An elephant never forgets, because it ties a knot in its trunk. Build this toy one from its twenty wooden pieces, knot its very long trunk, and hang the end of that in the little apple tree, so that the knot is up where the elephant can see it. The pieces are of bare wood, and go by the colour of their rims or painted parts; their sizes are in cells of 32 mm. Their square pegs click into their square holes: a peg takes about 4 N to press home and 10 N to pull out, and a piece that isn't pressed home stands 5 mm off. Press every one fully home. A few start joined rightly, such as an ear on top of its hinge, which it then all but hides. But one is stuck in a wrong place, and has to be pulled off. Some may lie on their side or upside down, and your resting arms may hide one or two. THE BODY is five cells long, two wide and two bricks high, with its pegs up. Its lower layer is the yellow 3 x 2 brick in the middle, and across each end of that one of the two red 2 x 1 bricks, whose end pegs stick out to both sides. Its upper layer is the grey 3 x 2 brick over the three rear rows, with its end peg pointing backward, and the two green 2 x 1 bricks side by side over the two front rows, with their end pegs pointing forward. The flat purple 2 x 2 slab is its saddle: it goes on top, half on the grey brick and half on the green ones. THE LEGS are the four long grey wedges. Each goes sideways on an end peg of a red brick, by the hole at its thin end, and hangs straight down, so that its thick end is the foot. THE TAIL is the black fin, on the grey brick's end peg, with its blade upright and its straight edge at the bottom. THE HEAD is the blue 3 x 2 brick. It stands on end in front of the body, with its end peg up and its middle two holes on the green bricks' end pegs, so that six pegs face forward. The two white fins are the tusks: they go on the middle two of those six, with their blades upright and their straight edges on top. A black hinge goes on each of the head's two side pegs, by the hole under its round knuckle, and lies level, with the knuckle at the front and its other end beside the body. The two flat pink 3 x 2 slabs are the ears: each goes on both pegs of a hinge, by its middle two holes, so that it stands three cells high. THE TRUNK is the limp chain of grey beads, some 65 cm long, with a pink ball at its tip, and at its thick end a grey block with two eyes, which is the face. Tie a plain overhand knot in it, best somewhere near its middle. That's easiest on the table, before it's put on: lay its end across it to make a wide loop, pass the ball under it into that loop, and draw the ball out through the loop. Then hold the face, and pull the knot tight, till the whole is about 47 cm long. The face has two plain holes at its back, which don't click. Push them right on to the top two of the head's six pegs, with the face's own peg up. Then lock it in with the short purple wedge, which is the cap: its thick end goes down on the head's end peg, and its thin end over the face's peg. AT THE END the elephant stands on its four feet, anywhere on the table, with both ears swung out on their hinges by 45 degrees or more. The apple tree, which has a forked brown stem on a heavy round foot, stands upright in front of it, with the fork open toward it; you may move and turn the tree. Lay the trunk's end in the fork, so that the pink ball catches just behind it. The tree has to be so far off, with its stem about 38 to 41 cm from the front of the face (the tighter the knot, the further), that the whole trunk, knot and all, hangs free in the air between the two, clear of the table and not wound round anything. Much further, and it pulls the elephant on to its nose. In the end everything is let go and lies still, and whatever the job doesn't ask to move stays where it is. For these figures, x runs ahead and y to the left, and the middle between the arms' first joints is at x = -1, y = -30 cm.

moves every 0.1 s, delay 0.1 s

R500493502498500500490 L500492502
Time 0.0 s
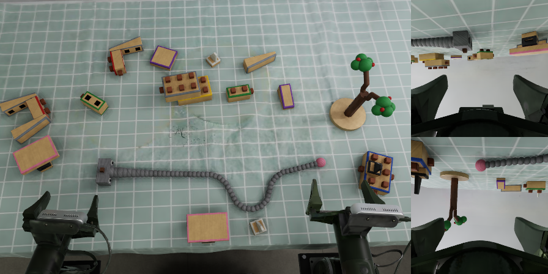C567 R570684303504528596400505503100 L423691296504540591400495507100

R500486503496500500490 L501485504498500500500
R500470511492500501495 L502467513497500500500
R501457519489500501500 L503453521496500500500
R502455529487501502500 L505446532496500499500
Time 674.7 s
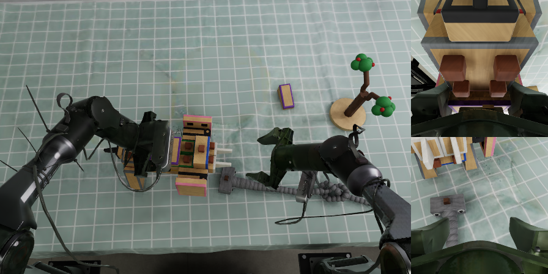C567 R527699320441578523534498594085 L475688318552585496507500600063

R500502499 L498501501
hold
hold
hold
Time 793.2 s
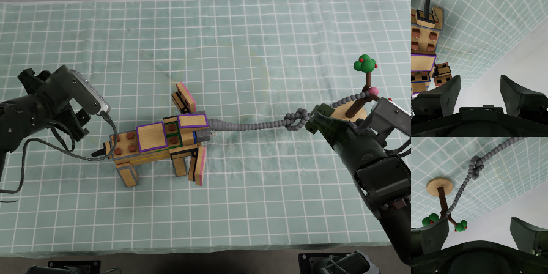C567 R560649322508569572415467541088 L436647334515576563435460564060

R512499491501504502500
R509500492501503502500
R508500492501502502500
R508500492501502502500
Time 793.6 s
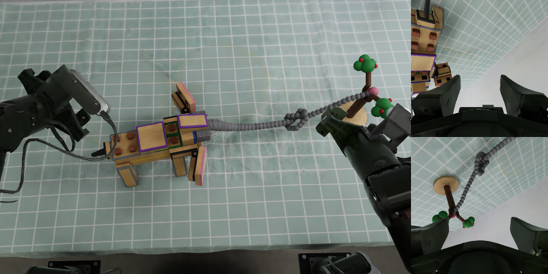C567 R564649321509569572418465544088 L436647334515576563435460564060

R507499493501502502500
R506499493501502502500
R503499495
R501500496
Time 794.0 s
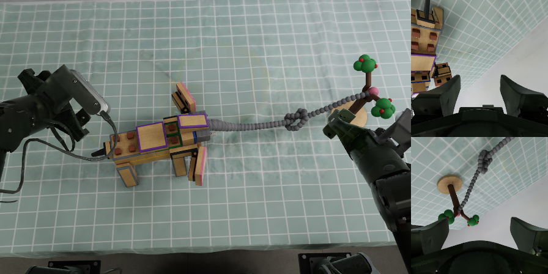C567 R566648319510568572419463546088 L436647334515576563435460564060

R500501497
R500501497
R500500497
R500500497
R500500497
R500500497
R500500497
R500500498
R500500498
R500500498
R500500498
R500500498
R500500498
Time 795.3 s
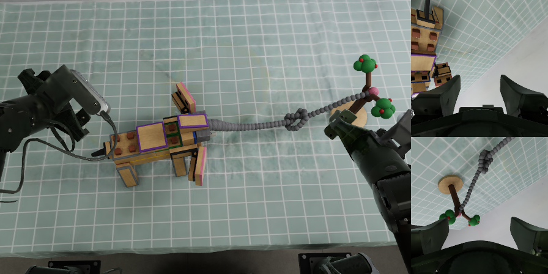C567 R566649319510569572420463547088 L436647334515576563435460564060

R500500498
hold
hold
hold
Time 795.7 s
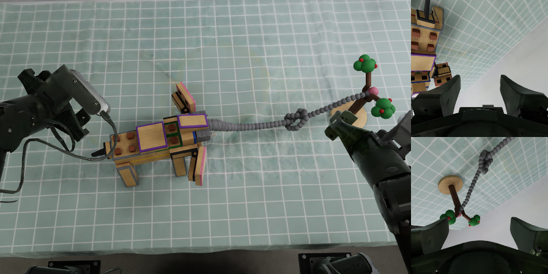C567 R567649319510569572420463547088 L436647334515576563435460564060

hold
hold
hold
hold
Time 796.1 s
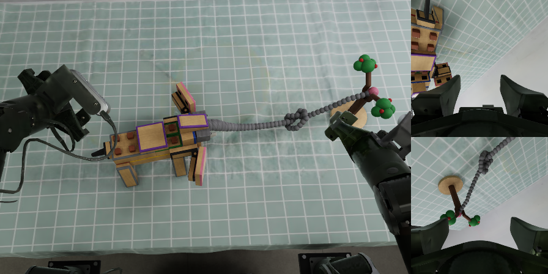C567 R567649318510569572420463547088 L436647334515576563435460564060

hold
hold
hold
hold
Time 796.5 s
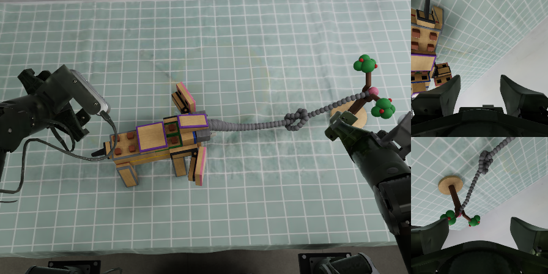C567 R567649318510569572420463547088 L436647334515576563435460564060

hold
hold
hold
hold
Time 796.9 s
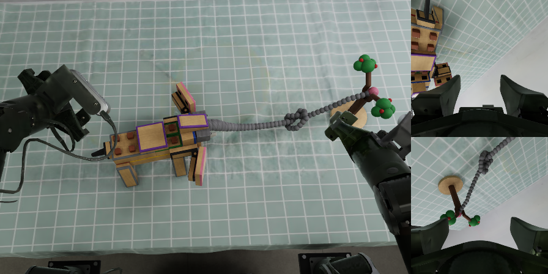C567 R567649318510569572420463547088 L436647334515576563435460564060

done
